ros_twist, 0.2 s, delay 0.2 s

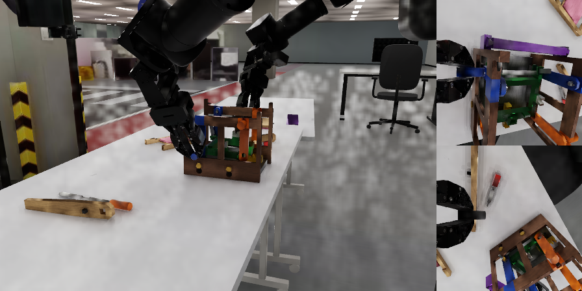R 413 -291 96, 7 54 -84, 63 63 46, 16. L 464 56 73, -20 -49 -85, -98 3 21, 16. Camera 174 842 318, 27 -92 -27, -96 -28 0

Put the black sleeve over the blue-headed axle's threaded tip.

right_twist: {linear: {x: 0.039, y: 0.092, z: -0.026}, angular: {x: 0.22, y: -0.02, z: -0.71}}
right_gripper: {position: 0.000}
left_twist: {linear: {x: 0.000, y: 0.000, z: 0.000}, angular: {x: 0.00, y: 0.00, z: 0.00}}
left_gripper: {position: 0.000}
